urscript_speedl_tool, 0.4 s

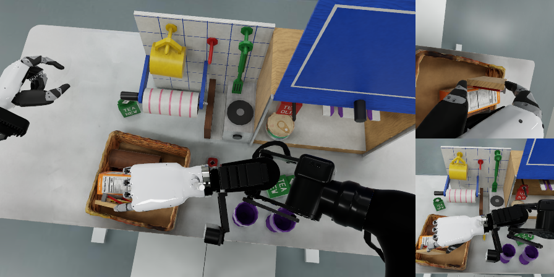R -140 624 70, -58 79 -21, -79 -61 -7, 51, tips -3 132 204, -1 185 210, -19 118 166, -41 124 160, -62 131 156. L -295 584 335, 81 41 42, -28 -38 88, 31, tips 13 118 202, 14 169 216, 27 115 170, 49 119 164, 70 124 158. Camera 757, 1 95 32, 100 -1 0

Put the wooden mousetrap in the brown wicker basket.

speedl(in_tool([0.005, -0.034, 0.032, 0.00, 0.00, 0.00]), a=5) # right
rq_move(243) # right
set_thumb([0.000, 0.000, 0.000]) # right
set_index([0.000, 0.000, 0.000]) # right
set_middle([0.000, 0.000, 0.000]) # right
set_ring([0.000, 0.000, 0.000]) # right
set_little([0.000, 0.000, 0.000]) # right
speedl(in_tool([0.000, 0.000, 0.000, 0.00, 0.00, 0.00]), a=5) # left
rq_move(162) # left
set_thumb([0.000, 0.000, 0.000]) # left
set_index([0.000, 0.000, 0.000]) # left
set_middle([0.000, 0.000, 0.000]) # left
set_ring([0.000, 0.000, 0.000]) # left
set_little([0.000, 0.000, 0.000]) # left
